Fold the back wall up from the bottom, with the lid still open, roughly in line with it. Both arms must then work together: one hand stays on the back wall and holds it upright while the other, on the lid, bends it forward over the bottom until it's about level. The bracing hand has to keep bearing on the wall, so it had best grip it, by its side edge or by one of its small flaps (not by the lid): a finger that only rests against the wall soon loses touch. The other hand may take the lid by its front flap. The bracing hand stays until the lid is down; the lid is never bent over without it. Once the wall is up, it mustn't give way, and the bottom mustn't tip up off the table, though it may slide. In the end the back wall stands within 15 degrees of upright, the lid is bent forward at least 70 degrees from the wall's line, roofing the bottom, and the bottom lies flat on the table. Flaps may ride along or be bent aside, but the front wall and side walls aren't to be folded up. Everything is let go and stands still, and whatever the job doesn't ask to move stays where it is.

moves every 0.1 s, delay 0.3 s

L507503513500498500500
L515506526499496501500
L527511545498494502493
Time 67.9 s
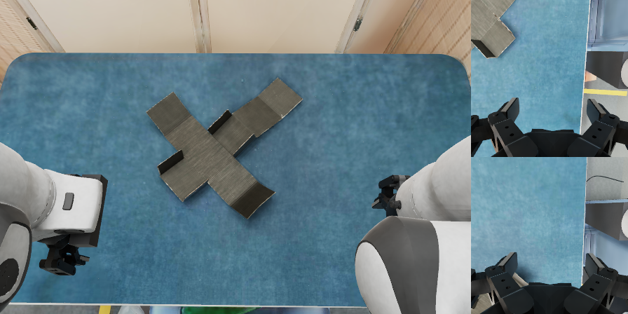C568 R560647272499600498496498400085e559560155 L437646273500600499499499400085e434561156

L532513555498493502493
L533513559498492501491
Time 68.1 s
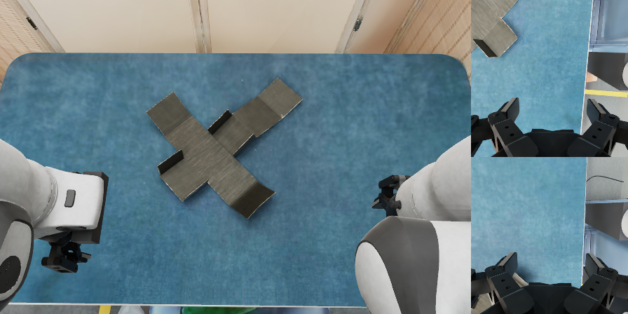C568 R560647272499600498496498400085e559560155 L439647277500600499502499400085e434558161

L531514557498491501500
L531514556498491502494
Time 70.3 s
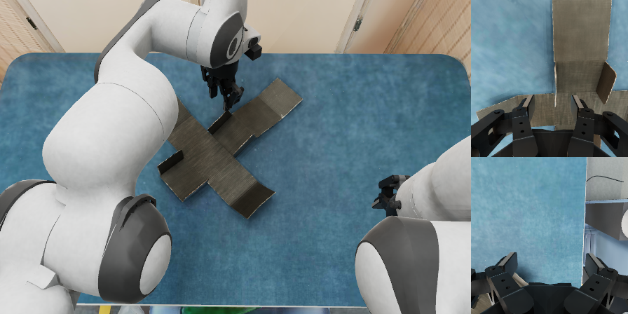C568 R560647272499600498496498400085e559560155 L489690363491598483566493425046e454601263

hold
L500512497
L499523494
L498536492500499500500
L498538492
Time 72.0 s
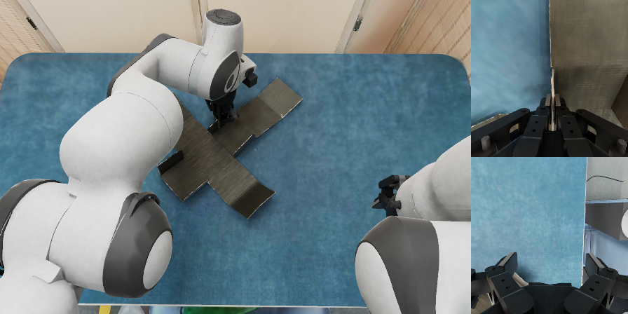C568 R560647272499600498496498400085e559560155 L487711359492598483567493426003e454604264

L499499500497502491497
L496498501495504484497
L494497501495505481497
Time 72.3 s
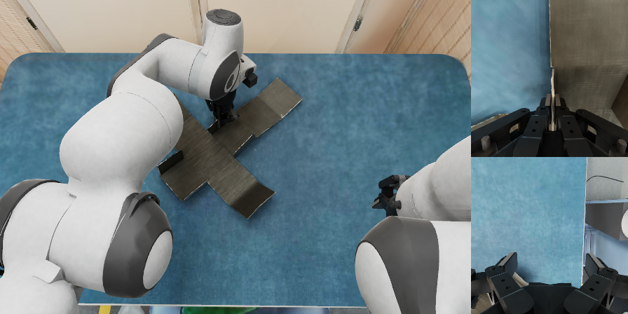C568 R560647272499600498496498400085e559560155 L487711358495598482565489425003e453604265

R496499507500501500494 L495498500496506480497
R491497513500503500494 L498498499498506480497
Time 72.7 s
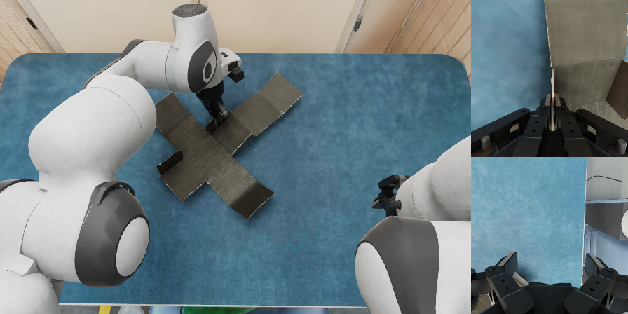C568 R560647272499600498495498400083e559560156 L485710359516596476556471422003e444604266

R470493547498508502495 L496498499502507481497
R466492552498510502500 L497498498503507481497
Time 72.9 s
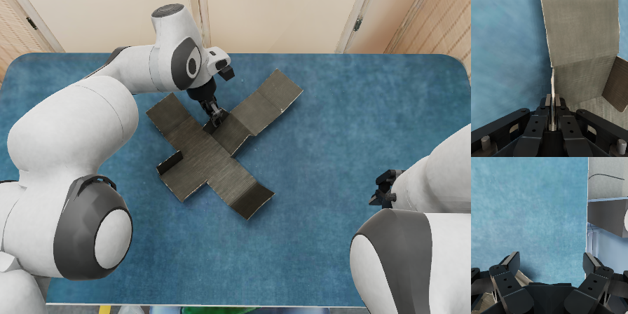C568 R557646276498600498491498400078e559558161 L485709358529592474547463420003e438604267

R464491554498511502495 L497498497505507481497
R464491554498511501500 L497497498506507481497
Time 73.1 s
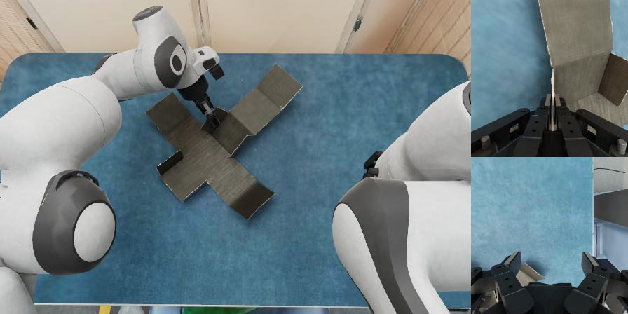C568 R551645286497600497486497401075e558555170 L484708358540588473537458417003e433605268

R465492553498511501493 L496498497508507482497
R464492553498512502500 L496498497509507482497
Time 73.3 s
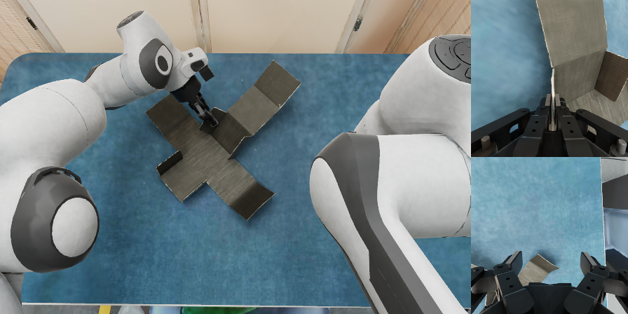C568 R543643297495600497478496403073e557553182 L483708358550582473526456414003e428605267

R463493553497513502495 L496499496510506482497
R464494553497513502500 L495499496510505483497
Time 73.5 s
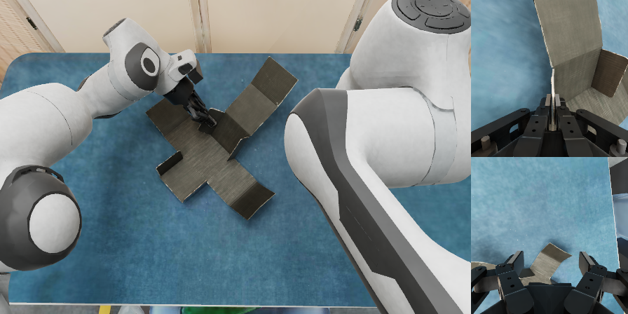C568 R536642308494600496470495405068e556553194 L482707357560576475515458410003e423606267

R464496553497514502495 L495499496511504484497
R464498553497516502500 L496499496512503484497
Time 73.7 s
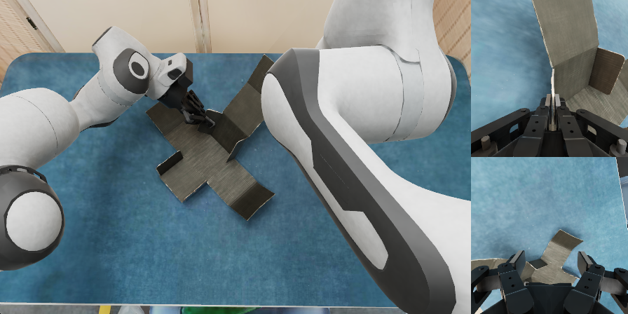C568 R528641319492600495460493409065e555554206 L481707356568570477506463407003e417607266

R468501547497516502494 L496501495513502483497
R471504542497515502500 L495502495514502484497
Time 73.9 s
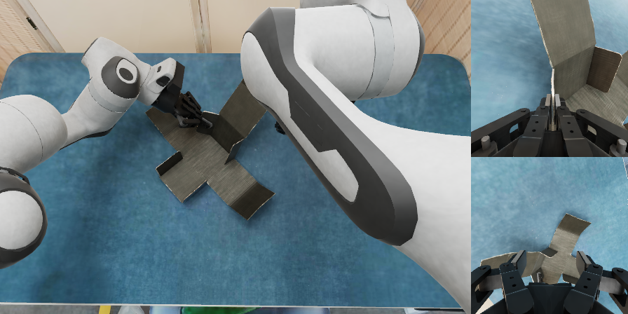C568 R520640330489599495451490413063e554558218 L479707355575563480499471404003e412608265

R479508529497514501495 L495501495512501486497
R484510520498512501500 L496502496510500489497
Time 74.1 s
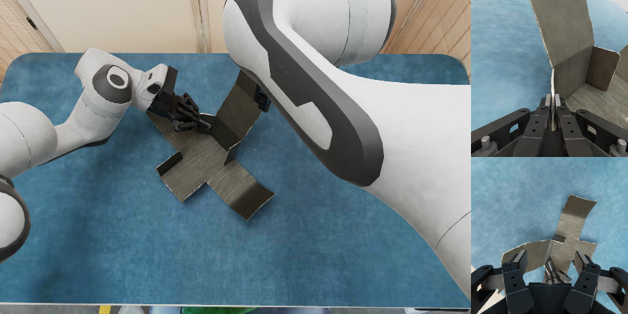C568 R513640340487599494441487420059e552562228 L479707355582555484494480402003e407609264

R491510509499508501494 L498502497508500492497
R495508504499505501500 L499501498505500494497
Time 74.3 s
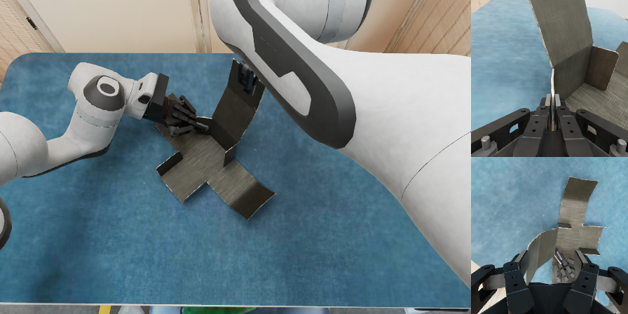C568 R508642347485599494433485428057e551567235 L477707354587548488491490401003e402612263

R499504501 L500501499502500498497
R500502501
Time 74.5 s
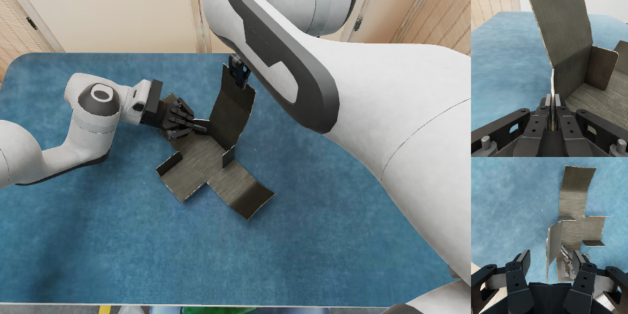C568 R506644349484599494428484432053e550569238 L477707353590542491491497400003e398613262

hold
hold
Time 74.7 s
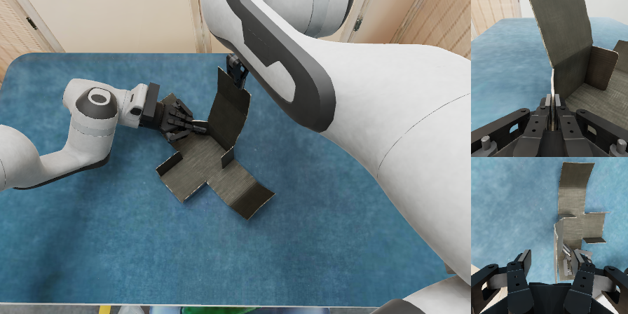C568 R506645349484598493427483434051e550569239 L476707353591540491491499400003e397614261

hold
hold
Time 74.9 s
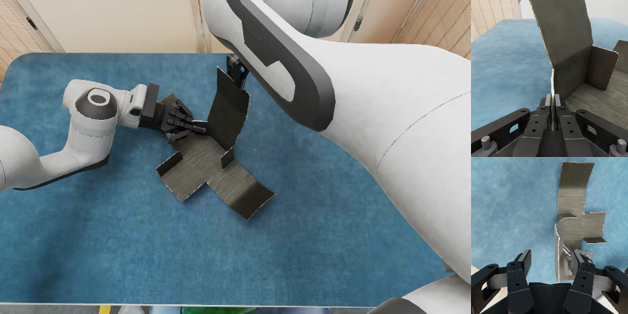C568 R506645350484598494427483434051e550569239 L476707353591541491491499400003e397614261

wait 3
R494510497
R489520494
R488526494500500501490
R492524497501500501490
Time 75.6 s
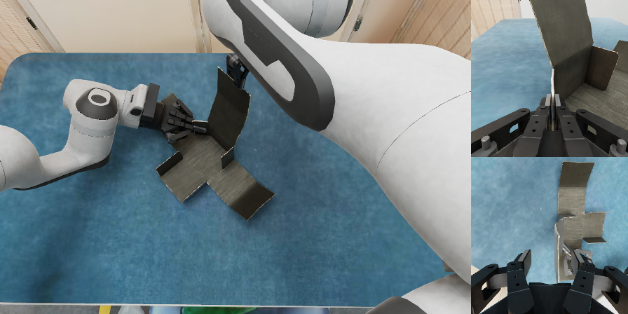C568 R505646349483598493427483434051e549570239 L477707353591541491491499400003e397614261

R498515499501500500479
R498510499500500500486
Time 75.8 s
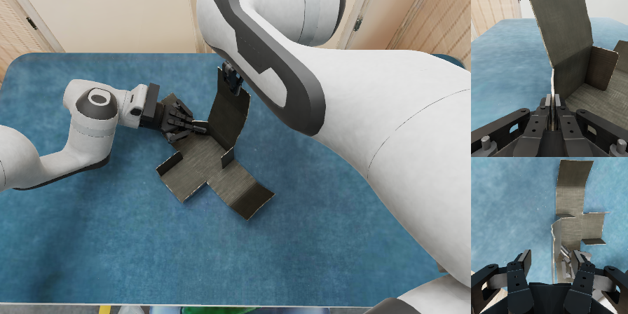C568 R502652347483598493427483433048e549570239 L477707353591541491491499400003e397614261

R498505499500500500462
R500503501501500500470
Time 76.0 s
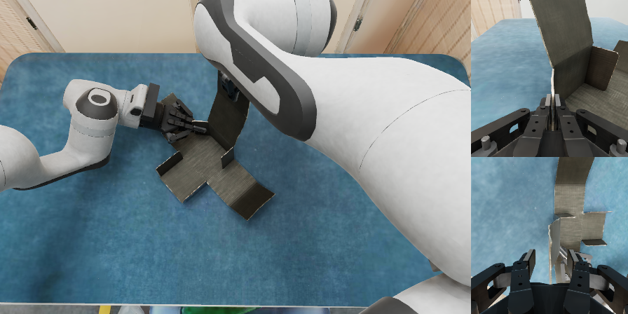C568 R502656347483598493427483433038e548570239 L477707353591541491491499400003e397614261

R500501500501500500473
R500500499500500500479
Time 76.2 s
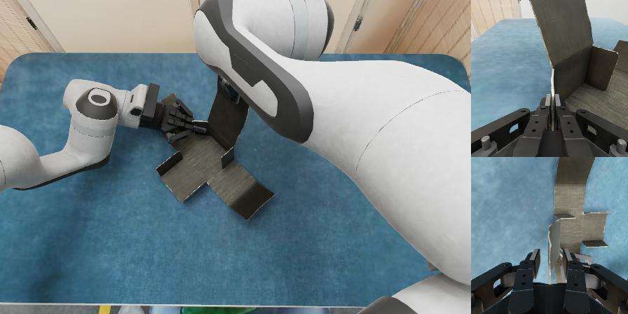C568 R501657347483598493428482433027e548570239 L477707353591541491491499400003e397614261

R500500499500500500488
hold
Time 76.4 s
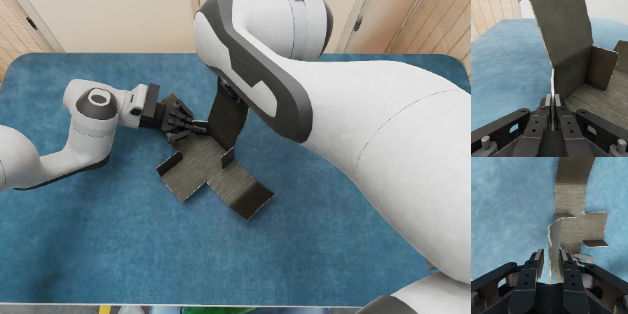C568 R501657347483598493428483433012e548570240 L477707353591541491491499400003e397614261

hold
hold
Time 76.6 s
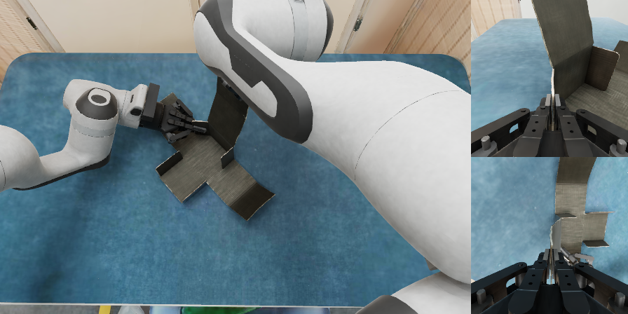C568 R501657347483598493428483433003e548570239 L477707353591541491491499400003e397614261

R494498494501500499497
R488495489502500497497
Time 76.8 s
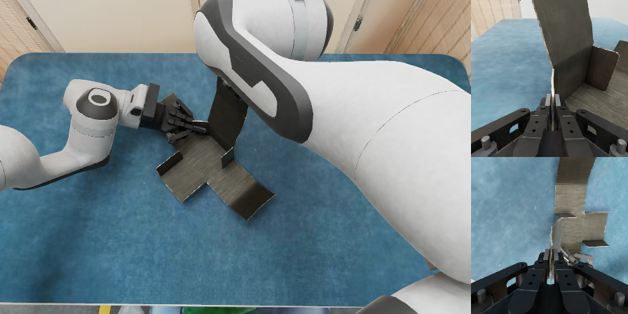C568 R501657347483598493428483433003e548570239 L477707353591541491491499400003e397614261

R478494479505500495497
R473496474506500494497
R472501472507501494497
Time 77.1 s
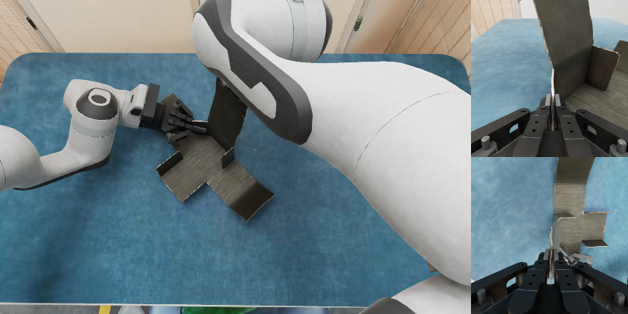C568 R499656345484599494427484433003e548569237 L477707353591541491491499400003e397614261

R474505475506501494497
R476510476506501494497
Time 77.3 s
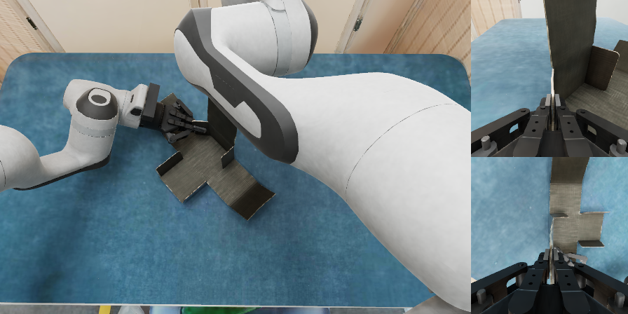C568 R493655340488599498427490432003e546566233 L477707353591541491491499400003e397614261

R475514477506500493497
R477519478507500493497
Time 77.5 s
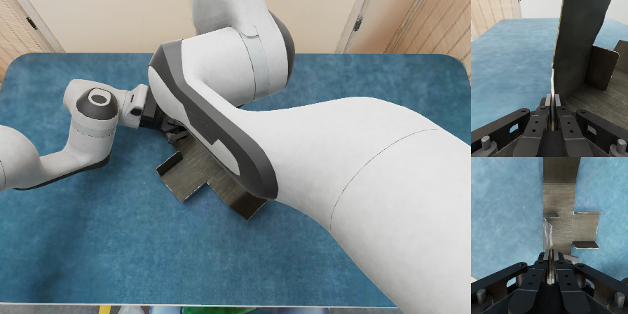C568 R487656334493600502427496432003e544564229 L477707353591541491491499400003e397614261

R478523479506500494497
R482527482506500494497
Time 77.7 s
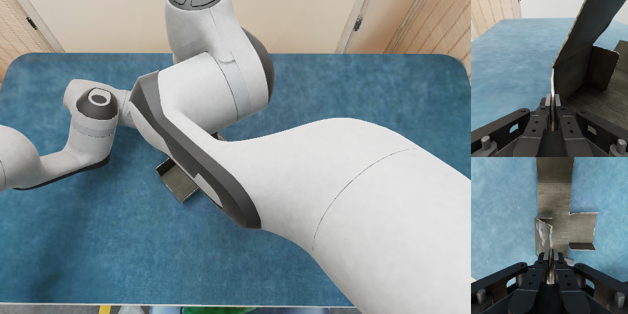C568 R482659329497600506427502432003e542563227 L477707353591541491491499400003e397614261

R484529484507501494497
R488529488506501494497
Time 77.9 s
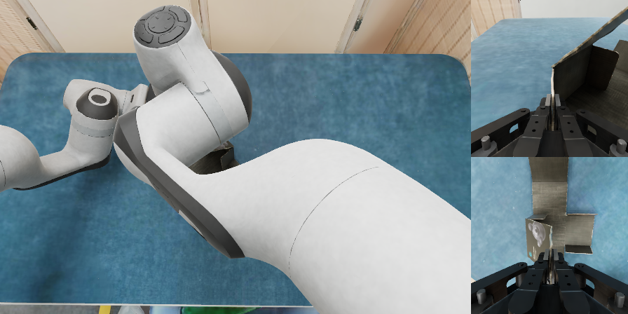C568 R477664325502599510427508432003e540563225 L477707353591541491491499400003e397614261

R492527492505500495497
R496518496503500497497
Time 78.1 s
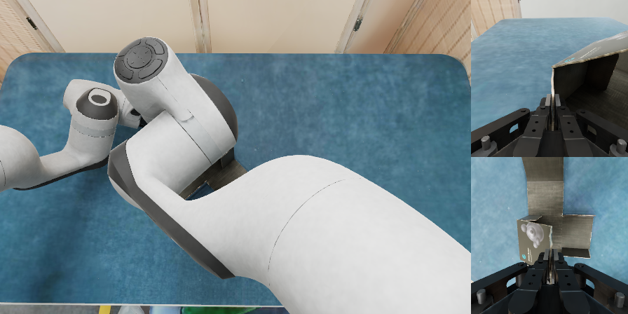C568 R473670321506599515427515433003e538564225 L477707353591541491491499400003e397614261

R498512498503500497497
R499505499
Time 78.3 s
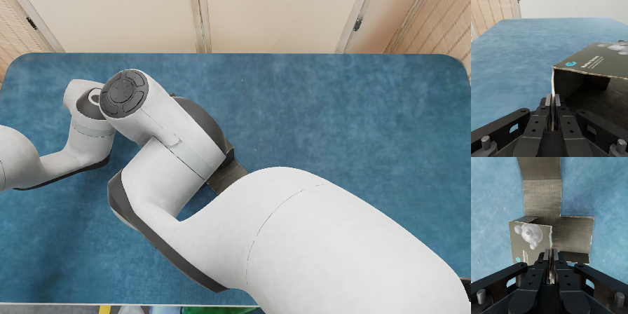C568 R471676320510598518428519433003e536565226 L477707352591541491491499400003e397614261

hold
hold
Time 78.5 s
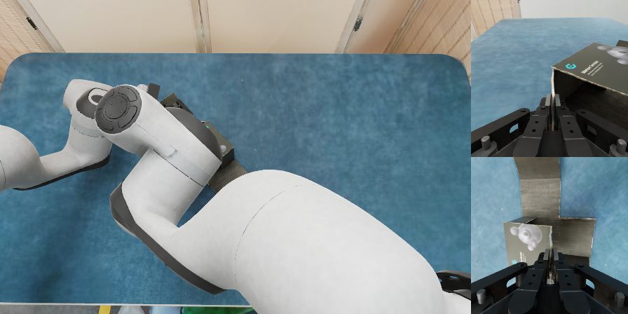C568 R471679319512597520429522434003e535566227 L477707352591541491491499400003e397614261

hold
hold
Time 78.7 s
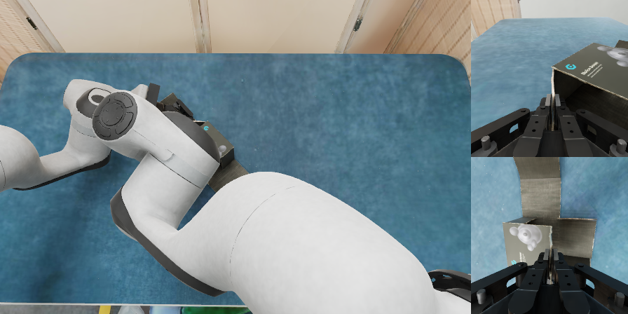C568 R471679319512597520429523434003e535566227 L477707352591541491491499400003e397614261

R500499500500500501523
R500498500500500501523
R500496500500500500537 L499500501500500500514
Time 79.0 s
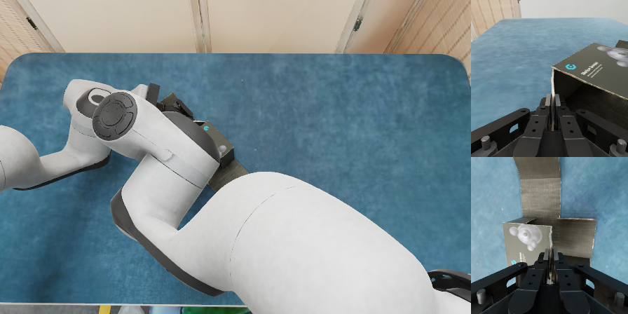C568 R471679319512597520429523434003e535566227 L477707352591541491491499400003e397614261

R500495499500500500529 L499500501500500500514
R499488497500500500537 L496499501500500500521
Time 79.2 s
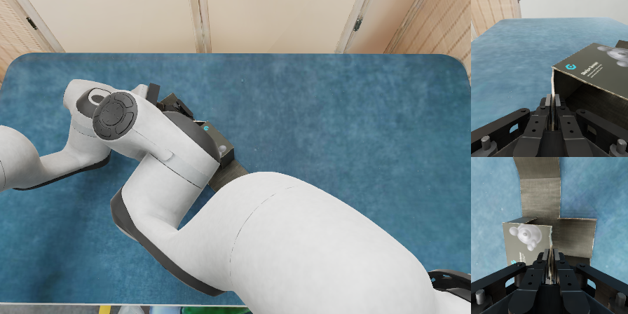C568 R470679319512597520428523434014e535566227 L477707352591541491491499400003e397614261

R498482495500500500529 L495496502500500499512
R498471493499500499521 L489492502500500499530
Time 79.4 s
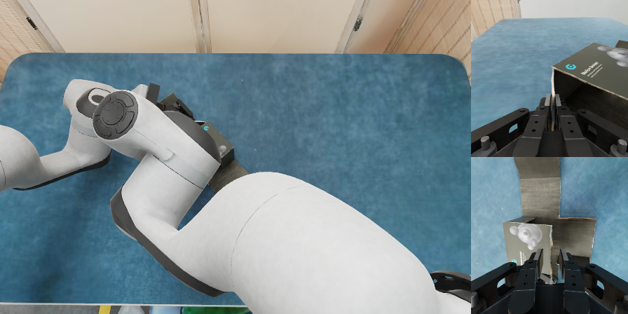C568 R471678319512597520428523434030e535565226 L476708352591541491491499400013e397614261

R497466493499500500513 L483489502500500499523
R497465495 L476483502500500499534
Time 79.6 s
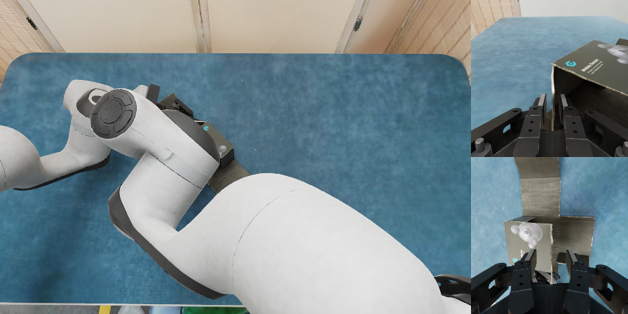C568 R470675318512597521428523434047e536564225 L476708353591542491491499400024e397614261

R498469495 L472479502500500499526
R499479496 L475477502500501499517
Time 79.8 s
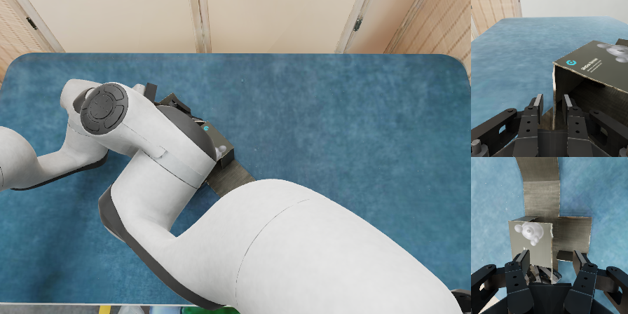C568 R469668317512597520428522434059e537562222 L473707353591541492491499400033e396614260

R499486498 L479478502500501500508
R500495499 L491486501
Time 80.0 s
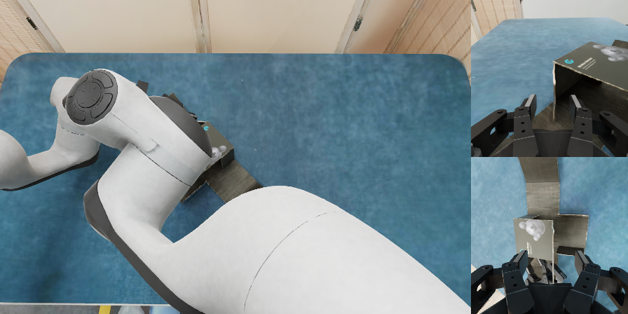C568 R469661316511597520428522434059e538561220 L467703354591541492492500400052e394612259

L498494500
L502499499
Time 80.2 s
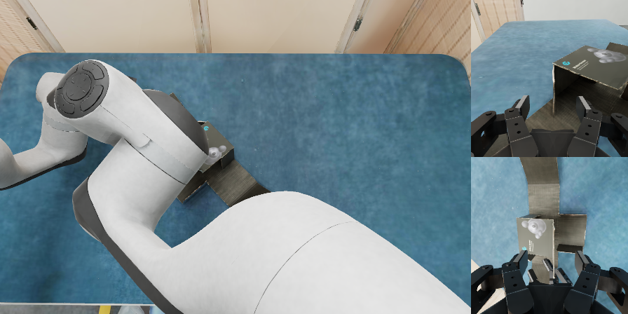C568 R469658315512597520428522434059e538560218 L462699354591541492491500400059e393610258

hold
L499496502
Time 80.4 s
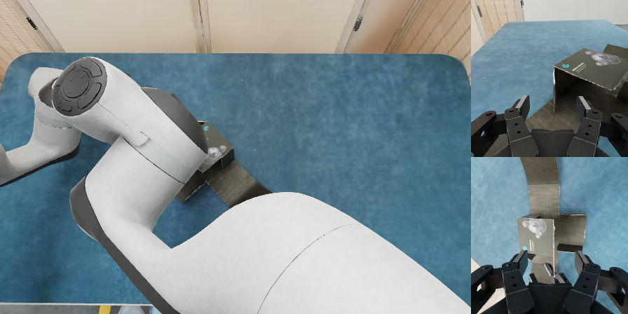C568 R469657315512597520428522434059e539560218 L462698354591542491491500400059e393609257

L500497500
hold
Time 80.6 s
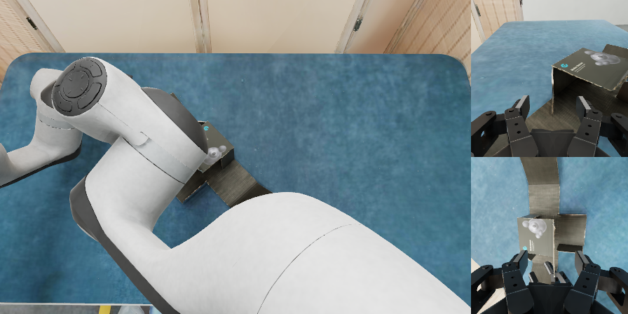C568 R469657315512597520428522434059e539560218 L462698354591542491491500400059e393609257

hold
hold
